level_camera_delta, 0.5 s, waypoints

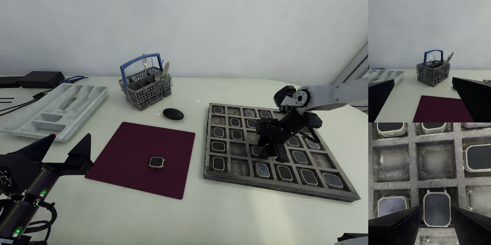R 270 440 274, -20 98 3, 21 1 98, 39. L -287 279 211, 0 4 100, 100 -2 0, 88. Camera 481, 0 73 69, 100 1 0

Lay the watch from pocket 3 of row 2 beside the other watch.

R433463495501496500489
